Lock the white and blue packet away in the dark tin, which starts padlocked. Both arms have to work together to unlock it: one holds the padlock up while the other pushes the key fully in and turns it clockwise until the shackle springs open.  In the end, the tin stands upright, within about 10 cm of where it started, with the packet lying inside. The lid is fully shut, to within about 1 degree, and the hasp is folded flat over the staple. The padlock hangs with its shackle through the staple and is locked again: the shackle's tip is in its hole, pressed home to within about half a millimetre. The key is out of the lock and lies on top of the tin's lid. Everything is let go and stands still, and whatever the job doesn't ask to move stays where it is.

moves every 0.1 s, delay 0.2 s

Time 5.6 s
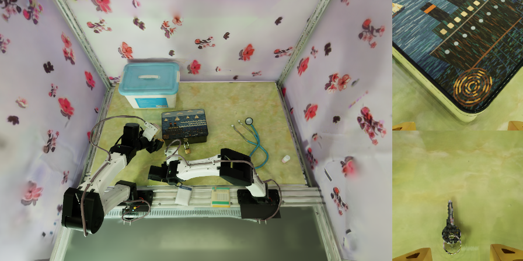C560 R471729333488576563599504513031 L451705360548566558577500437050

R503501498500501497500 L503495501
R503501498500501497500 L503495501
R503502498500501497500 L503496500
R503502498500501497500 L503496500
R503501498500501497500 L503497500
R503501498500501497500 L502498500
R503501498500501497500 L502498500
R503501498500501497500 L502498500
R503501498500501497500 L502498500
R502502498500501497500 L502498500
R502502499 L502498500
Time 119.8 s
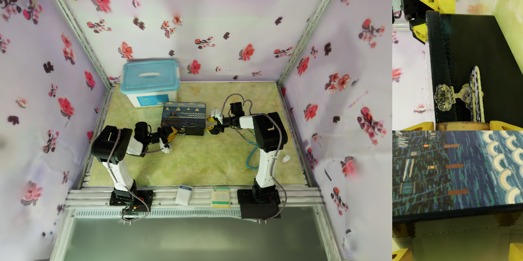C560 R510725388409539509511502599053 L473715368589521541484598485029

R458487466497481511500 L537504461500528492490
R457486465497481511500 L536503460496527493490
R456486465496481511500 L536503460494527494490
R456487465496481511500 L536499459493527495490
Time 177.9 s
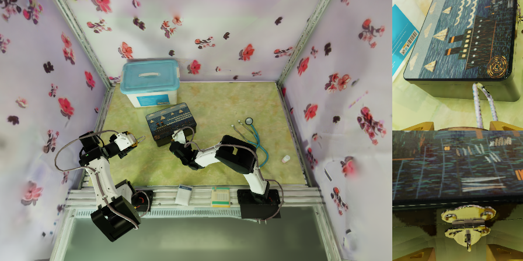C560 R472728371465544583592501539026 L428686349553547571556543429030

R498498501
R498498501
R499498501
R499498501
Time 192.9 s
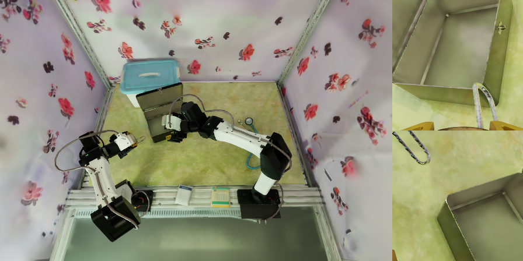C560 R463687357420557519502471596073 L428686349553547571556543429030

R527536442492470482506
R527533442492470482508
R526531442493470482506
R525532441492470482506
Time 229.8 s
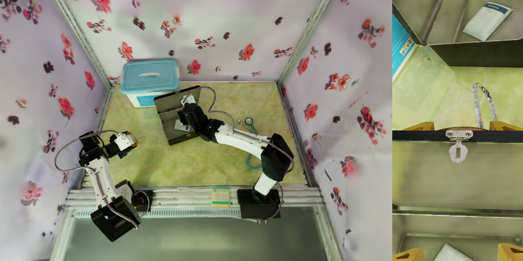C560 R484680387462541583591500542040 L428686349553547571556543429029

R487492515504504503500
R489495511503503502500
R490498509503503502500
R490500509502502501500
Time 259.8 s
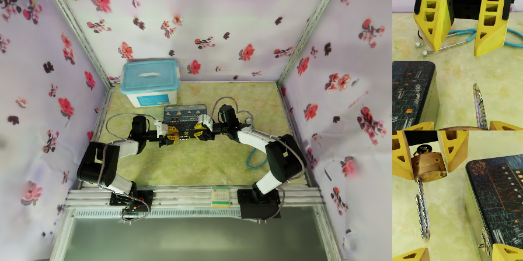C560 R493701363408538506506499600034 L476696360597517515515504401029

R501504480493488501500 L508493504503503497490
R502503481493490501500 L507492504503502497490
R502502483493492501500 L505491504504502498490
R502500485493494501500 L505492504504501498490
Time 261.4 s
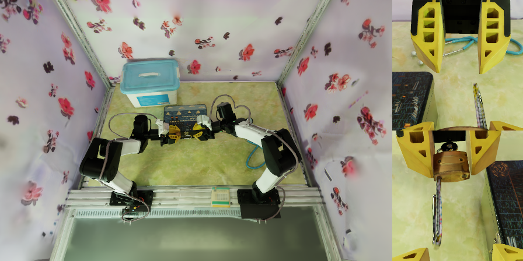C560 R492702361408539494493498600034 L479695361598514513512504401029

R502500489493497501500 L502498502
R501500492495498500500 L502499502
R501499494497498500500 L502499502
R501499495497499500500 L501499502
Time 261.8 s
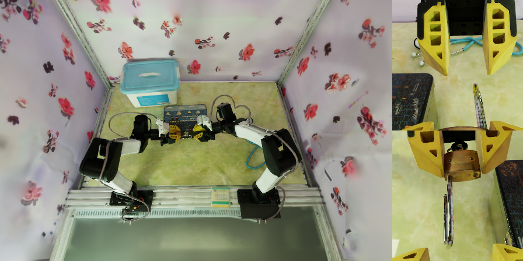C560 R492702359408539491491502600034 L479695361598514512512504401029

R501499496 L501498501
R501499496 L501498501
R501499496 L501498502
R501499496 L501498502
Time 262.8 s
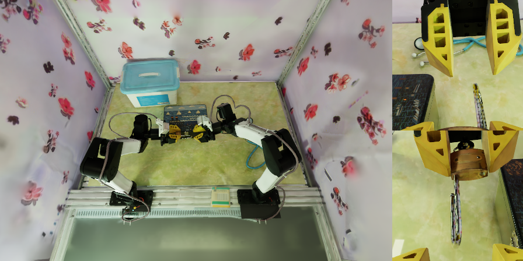C560 R492702358408538489490504599034 L479695361598514512512505401029

hold
hold
R494501498496499501500
R487503497492499501500
R482505496489499501500
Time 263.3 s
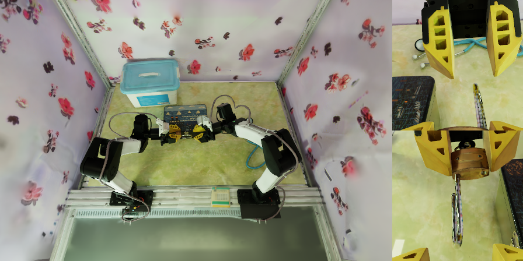C560 R492702358408538489490504599034 L479694361598513512512506401029

R480505497490500501500
R481502498492499502500
R485498501496500502500
R486497502498500503496
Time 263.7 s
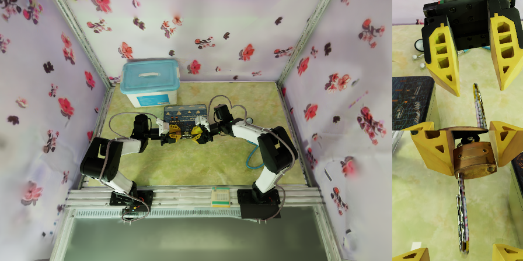C560 R489705356409538485490516598034 L479694361598513512512506401029

R486498501498500503500
R485499501497499503500
R487500501
R488498501
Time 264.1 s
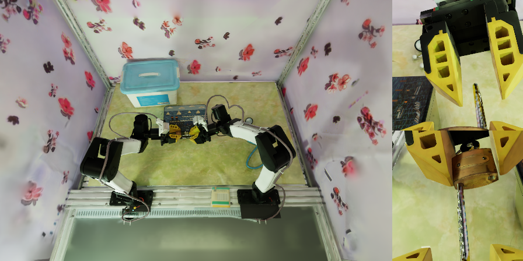C560 R487705356408536483490521597031 L479694361598513512512506401029

R489497501500499502500
R489497501
R490498502
R492499501
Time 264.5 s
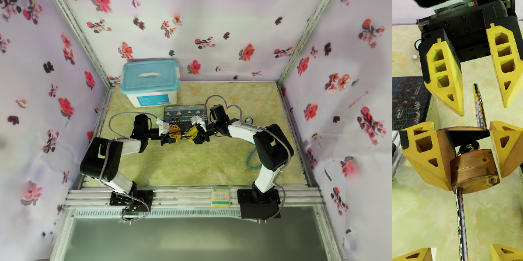C560 R486706356408536482490525596031 L479694361598513512512506401029

R492499501
R492498501502499502500
R492498501502499502500
R492498501502499502500
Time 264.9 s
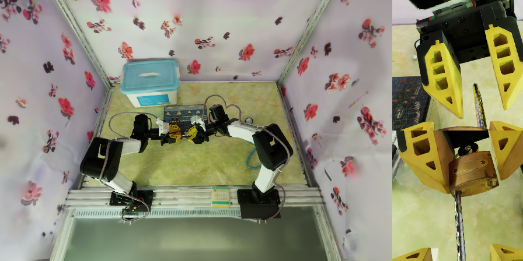C560 R485706356408536481490526596031 L479694361598513512512506401029

R493498501502499502500
R493498501503499502500
R493498501503499503500
R493498501503499502500
R493498501502499502500
R493499501502499502500
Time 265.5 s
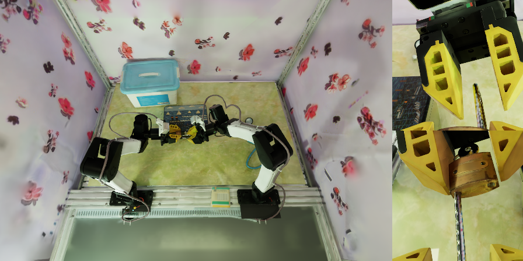C560 R485706356408536481491526596031 L479694361598513512512506401029

R493499501502499502500
R493499501502499502500
R493499501503499502500
R493498501503499502500
R494498501
R495498501
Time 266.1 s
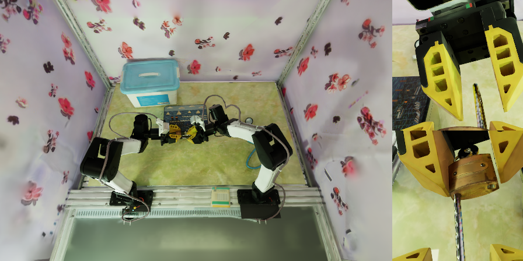C560 R484706356408535481490526596031 L479694361598513512512506401029

R496498501
R496498501
R496499501
R496499501
R496499501
R496499501
R496499501
R496499501
R497499501
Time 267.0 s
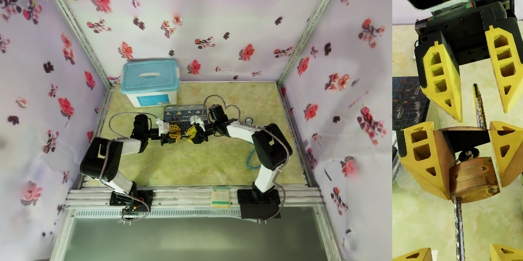C560 R484706356408535481490525596031 L479694361598513512512506401029

R499499501
hold
hold
hold
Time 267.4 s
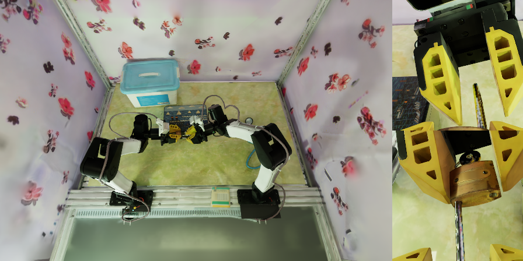C560 R483705356408534481489524596031 L479694361598513512512506401029

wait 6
R500500501500500500469
R500500500500501500469
R500500500500500500490
hold
hold
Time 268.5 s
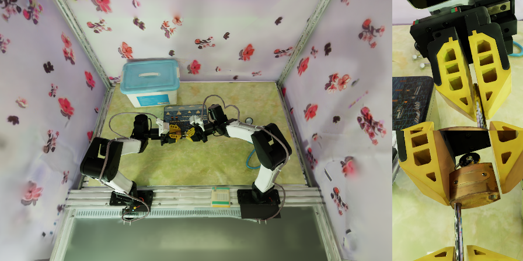C560 R483705356408534481489524596004 L479694361598513512512506401029

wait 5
L501500500498500501514
L502500499496500502510
L501500499496500502507
L501499500497500502500
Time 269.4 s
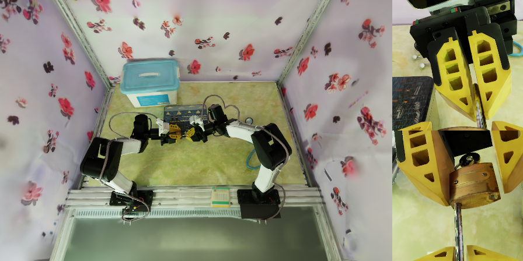C560 R483705356408534481489524596004 L479694361598513512511505401036

L495497502499499507500
L489496502500499512500
L490495501501499511500
L487500498500499513500
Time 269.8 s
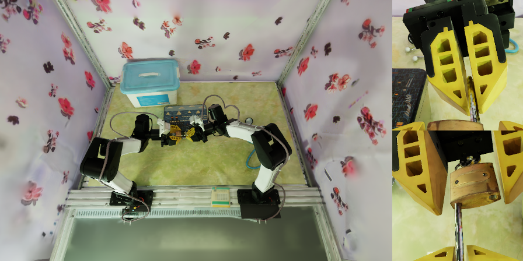C560 R483705356408534481489524596004 L480696361598517510510501401040

L484508496497498514500
L483507498497497515500
L483502497498498514500
L483501496498498513500
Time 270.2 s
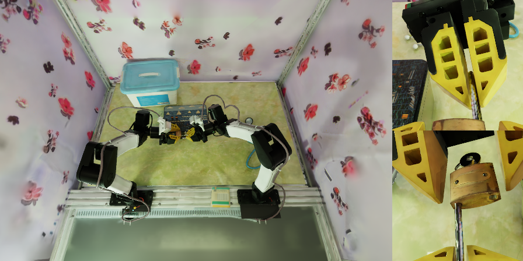C560 R483705356408534481489524596004 L478695361596527510509503400040

L485500496499498511500
L487499495499498509500
L488497496499499507500
L490494498500499506500
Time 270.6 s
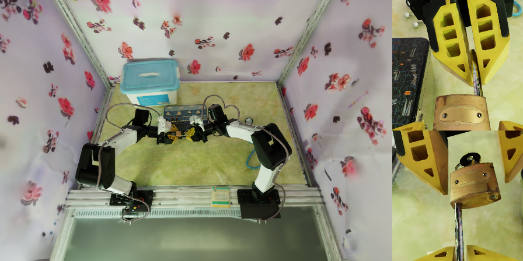C560 R483705356408534481489524596004 L476696361592538510510502401040

L491493499501499504500
L492494498501499503500
L493493498
L493492499
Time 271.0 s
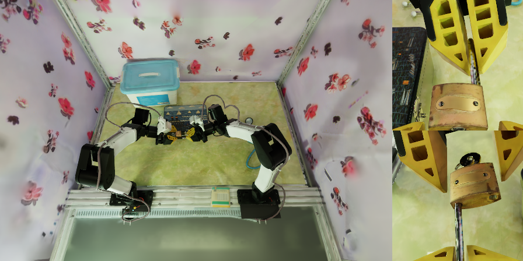C560 R483705356408534481489524596004 L475697360590542510510503401040

L493491500
L494491500
L494490500
L494490500
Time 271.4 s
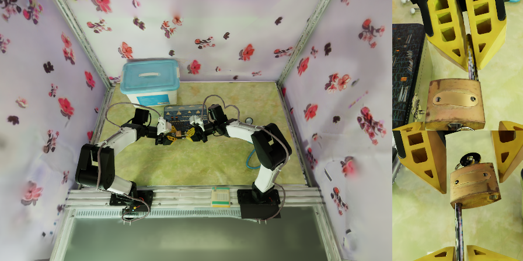C560 R483705356408534481489524596004 L475698360590543510510502400040

L494490500
L494490500
L494490500
L496491500
L498495499
hold
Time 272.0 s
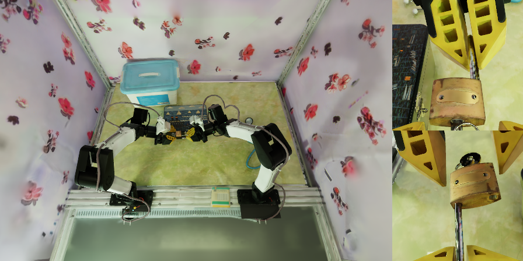C560 R483705356408534481489524596003 L474696360589543511510504401040

hold
hold
hold
L499500500499500500495
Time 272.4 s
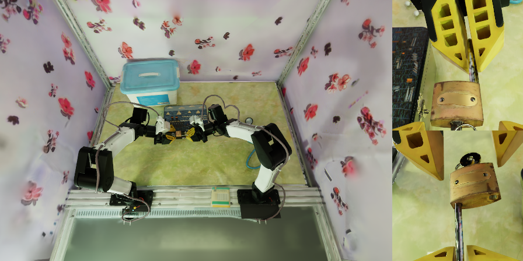C560 R483705356408534481489524596003 L474695360589543511510504401040

L499500500499500500495
L500500501500500500490
L500500500499500500490
L501500499499500500490
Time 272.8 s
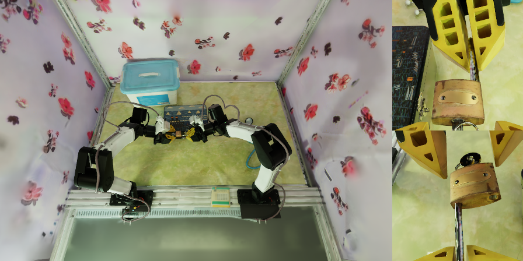C560 R483705356408534481489524596003 L473695360589544511511504401034

L501500499500500500490
L501500500500500500490
L501500500500500500490
L501500499499500500490
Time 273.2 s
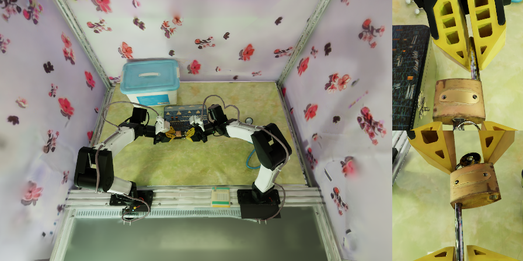C560 R483705356408534481489524596003 L473695360589544511511504401020

L501500499499500500495
L501500499499500500495
L501500499500500499495
L501500499500500499505
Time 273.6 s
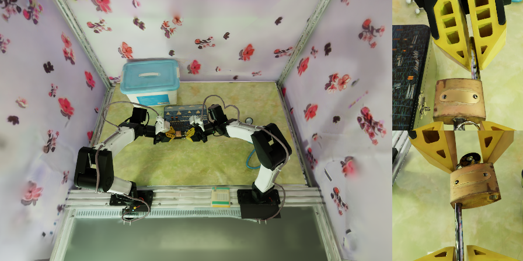C560 R483705356408534481489524596003 L473695360589544511511504401019

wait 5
L501501498
L501501498
hold
L501501498
hold
L501501498
hold
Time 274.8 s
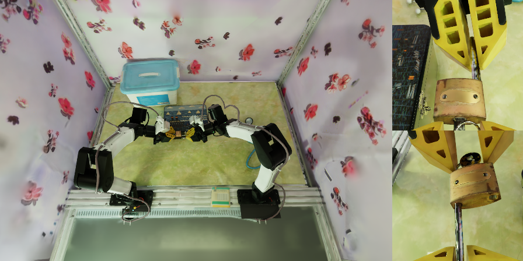C560 R483705356408534481489524596003 L473695360589544512511504401019

hold
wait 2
L501501499499501500490
hold
hold
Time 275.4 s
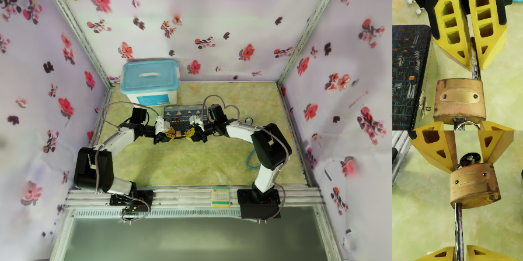C560 R483705356408534481489524596003 L473695360589544512511504401019

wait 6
R501501500500501500504 L499500500499501500504
R502501500 L498500500
R504501500 L496499500
R506501500 L494499499
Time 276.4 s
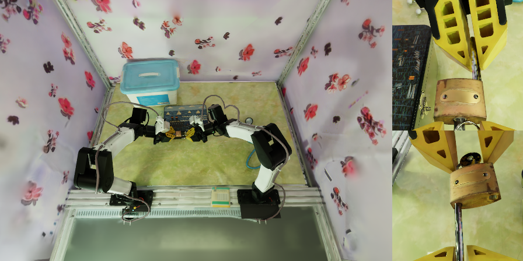C560 R483705356408534481489524596003 L473695360589544512511504401019

R509501500 L492499499
R512502501 L490499498
R515502501 L489499498
R518503501 L488499498
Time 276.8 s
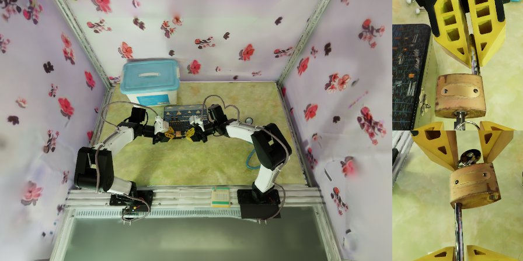C560 R483705356408534480488524596004 L472695360589544511511504401019

R519503500 L488499497
R518503494 L488498500
R514505490505497499500 L495501516500497502500
R511506488513496499500 L503506531500493503500
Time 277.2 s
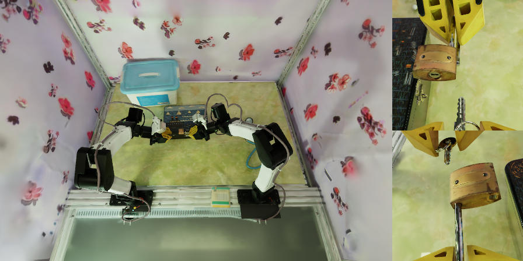C560 R486705360407534484491522597004 L468695359589544510510502401019

R509506488519496499500 L508509543499490505500
R508504491524497499500 L510511552499487507500
R506500494528498500500 L512509557501486508500
R504498497531498501500 L511509559502485508500
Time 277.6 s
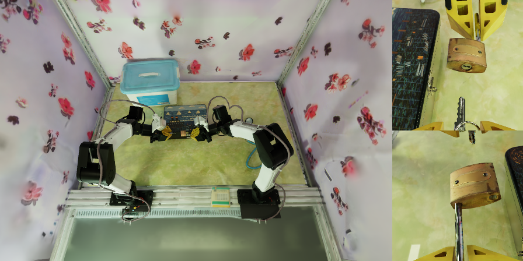C560 R489709359408537486490513599004 L469698364588545511515497401019

R502498498532497501500 L509510556502485508500
R501498499532497502500 L508511552502485508500
R501498499533497502500 L507511544503486507500
R501498499533497501500 L506511538504487506500
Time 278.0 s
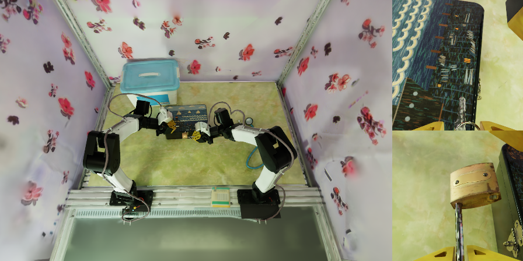C560 R491711359409541493489493599004 L472701375585550516522494403019

R500495500534497501500 L505511534504488506500
R500494501534497502500 L505510533505489505500
R501494501534498502500 L505507531505490505500
R501495501534498502500 L504505529506491504500
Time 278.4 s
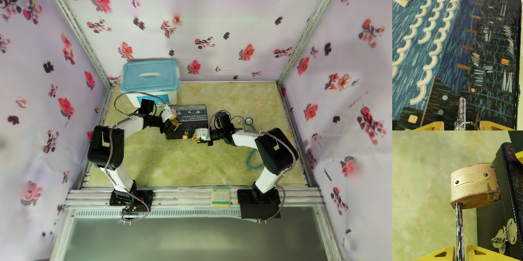C560 R491714359410543503486464592004 L475707383580555521531491406019

R500493501534498502500 L503502527507492504500
R500491502535498502500 L502503525506493504500
R500491503535498502500 L501504522505493504500
R500492503535498502500 L500504520505494504500
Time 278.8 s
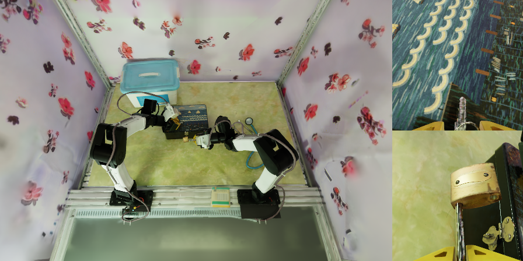C560 R492717360410541512484441579004 L476709386579557524535491407019

R500493503534499502500 L499504518505494504500
R500496502533499502500 L499504517504494504500
R501500502532499501500 L499504517504494504500
R502502502532499500500 L499504517504495504500
